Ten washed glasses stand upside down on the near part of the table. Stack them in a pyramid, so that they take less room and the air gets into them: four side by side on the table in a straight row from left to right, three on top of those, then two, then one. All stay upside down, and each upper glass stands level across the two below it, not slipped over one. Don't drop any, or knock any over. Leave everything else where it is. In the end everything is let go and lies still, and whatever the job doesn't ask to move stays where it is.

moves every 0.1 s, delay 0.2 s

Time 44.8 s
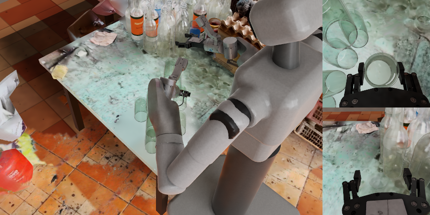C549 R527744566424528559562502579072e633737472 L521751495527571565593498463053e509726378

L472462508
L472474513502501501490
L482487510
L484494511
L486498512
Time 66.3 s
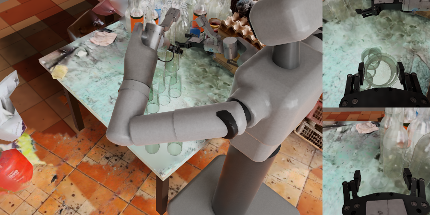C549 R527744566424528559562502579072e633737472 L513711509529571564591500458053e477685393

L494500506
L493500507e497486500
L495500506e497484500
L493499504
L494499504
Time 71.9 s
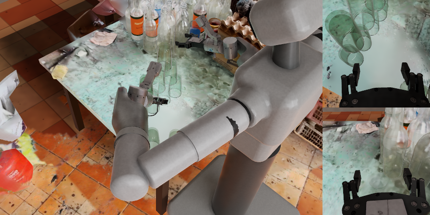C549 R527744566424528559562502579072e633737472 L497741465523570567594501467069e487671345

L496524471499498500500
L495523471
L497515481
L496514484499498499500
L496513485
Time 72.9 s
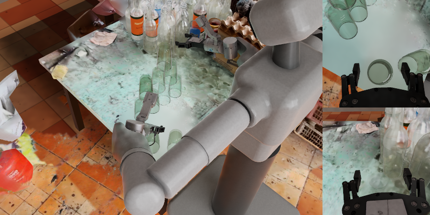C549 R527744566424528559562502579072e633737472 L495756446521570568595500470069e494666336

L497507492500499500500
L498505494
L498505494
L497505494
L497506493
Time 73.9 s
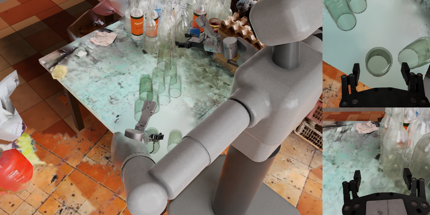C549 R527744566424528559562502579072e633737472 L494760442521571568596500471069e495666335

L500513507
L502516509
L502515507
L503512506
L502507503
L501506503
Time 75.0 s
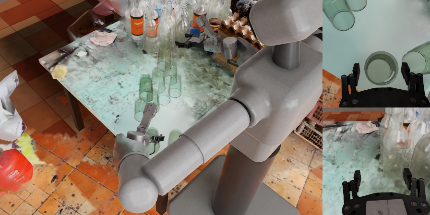C549 R527744566424528559562502579072e633737472 L495769446520571568596500471068e490671341

L501504502500500500484
L500502501500500500484
L500500500500500500484
L500500500500500500484
L500500501500500500492
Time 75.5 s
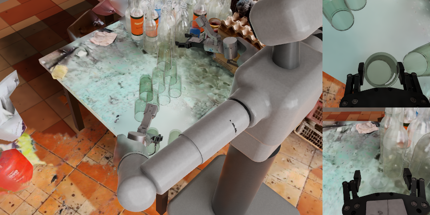C549 R527744566424528559562502579072e633737472 L495770447520571568596500471053e490672341

L500493502500500500492
L500485503500500500492
L501469511
L501458520
L503449529
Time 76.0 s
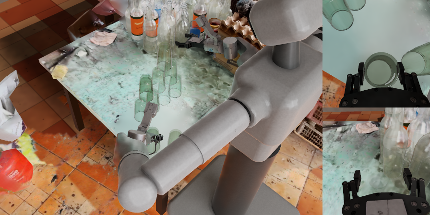C549 R527744566424528559562502579072e633737472 L496764448521572566596499472053e490671341

L504447532502502501490
L505445534502503501490
L505445534502502501490
L505445534503502501490
L506445533503503501490
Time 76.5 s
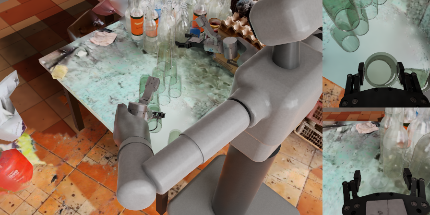C549 R527744566424528559562502579072e633737472 L498740462522572566596498470053e488669344

L505445532502503501490
L505444533502503501490
L502450534502502501490
L500456534503502501490e484506532
L496470535e486507534
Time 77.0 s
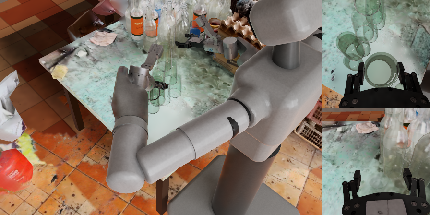C549 R527744566424528559562502579072e633737472 L500719475524572565594498467053e483670353

L495482535
L497492521
L496495519
L493498520
L494499521
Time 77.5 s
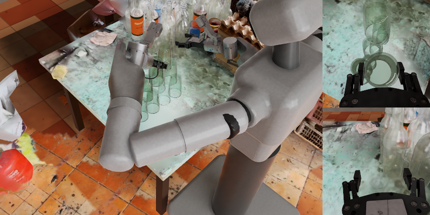C549 R527744566424528559562502579072e633737472 L498711489524571566594500466053e477672367

L497498512
L498498510500501500490
L497499510
L497499511
L497498509
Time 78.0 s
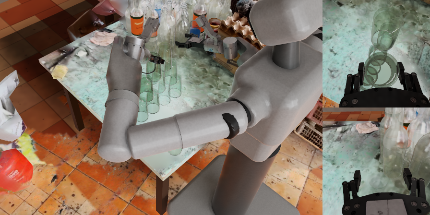C549 R527744566424528559562502579072e633737472 L496712495525571566594499466053e476672373

L498497508e498493506
L498498508e499493505
L497498508
L497498508
L499497505
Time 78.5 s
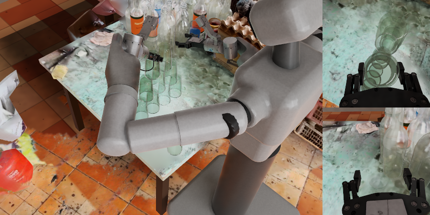C549 R527744566424528559562502579072e633737472 L495713498525571566594499466053e475671376

L500497503
L500497502
L500497501
L500497501
L500497501
L500497501
hold
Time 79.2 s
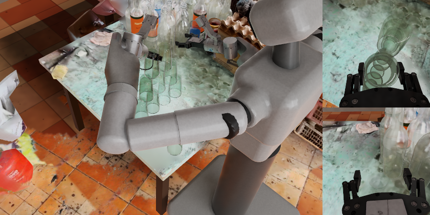C549 R527744566424528559562502579072e633737472 L494712499525571566594499466053e475671377

hold
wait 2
L501503501
L501506502
L501506501
L500508500
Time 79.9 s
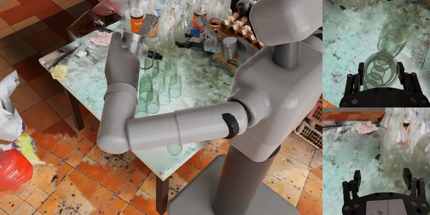C549 R527744566424528559562502579072e633737472 L495712500525570567594500465053e475671377

L500509501
L500509500
L501508500
L500505500500500500518
L500504499500500500518
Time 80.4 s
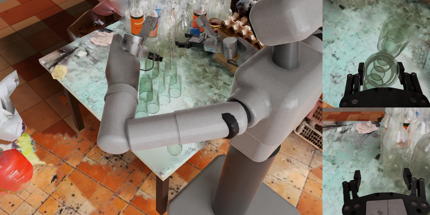C549 R527744566424528559562502579072e633737472 L495715500525570567594500465053e475672378

L500503499499500500514
L500504498
L500504499
L500503499
L500503499
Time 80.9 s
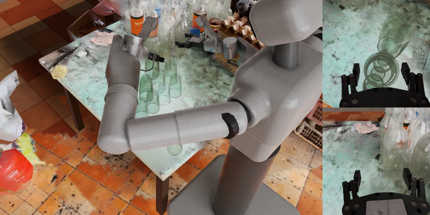C549 R527744566424528559562502579072e633737472 L495715500525571566594500465069e475672378

L500502499
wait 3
L499493498
L498484496
L496476488
L496474480
L497487471501501501500
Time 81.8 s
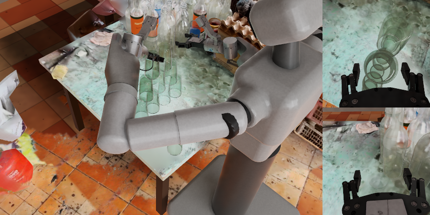C549 R527744566424528559562502579072e633737472 L494711497525571566594499465069e476671373

L499500467
L503514468
L508521470500501500500
L511525473
L512527475499502499500
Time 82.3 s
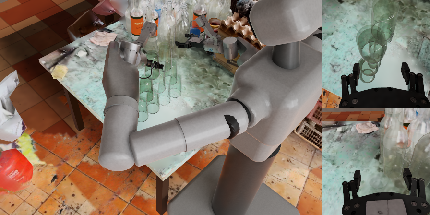C549 R527744566424528559562502579072e633737472 L495713484525571566593501464069e479669362

L513528476
L514528477500502499500
L514527476
L514527475499502500500
L513526475
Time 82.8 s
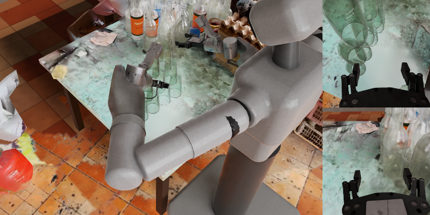C549 R527744566424528559562502579072e633737472 L500726472528570566592500461069e484670350

L513526475
L513526475500501499500
L514526474499502499500
L513526474
L513525474500502499500
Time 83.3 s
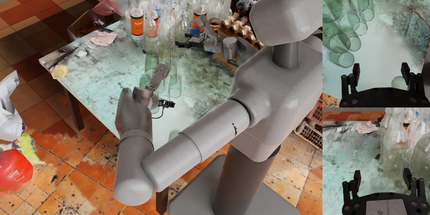C549 R527744566424528559562502579072e633737472 L507740459529571564591501458069e490669341

L513525474
L513526474
L510516484
L509513486499501500500
L508513487
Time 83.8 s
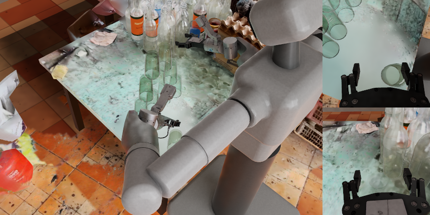C549 R527744566424528559562502579072e633737472 L512750449531571564590500457069e494667336

L508515486
L505508492
L504506493
L503507493
L504508493
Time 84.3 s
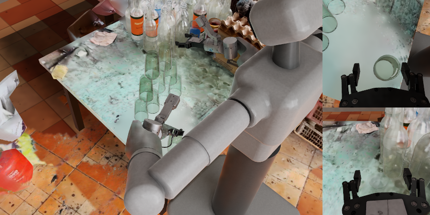C549 R527744566424528559562502579072e633737472 L514755444531571564590501455069e495666335

L503506494
L502505495
L502505495
L502505496
L501505495
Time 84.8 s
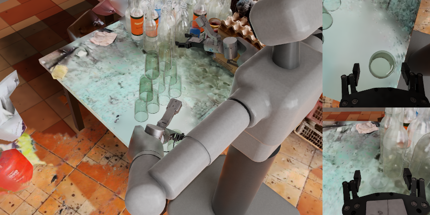C549 R527744566424528559562502579072e633737472 L516758442531571563589500455069e496665334

L500503497
L499501498
hold
hold
hold
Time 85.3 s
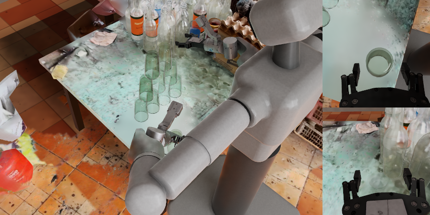C549 R527744566424528559562502579072e633737472 L517760440531571563590500455069e495666335

hold
L501507503
L503513506
L505516507
L505514506
L504511505
L503506503
L502505503
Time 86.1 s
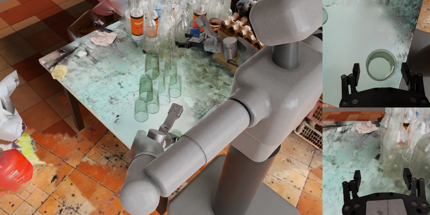C549 R527744566424528559562502579072e633737472 L518766443531571563590501456069e492669338

L502506503
L502507503
L502506503
L502505503500501499492
L502505503500501499492
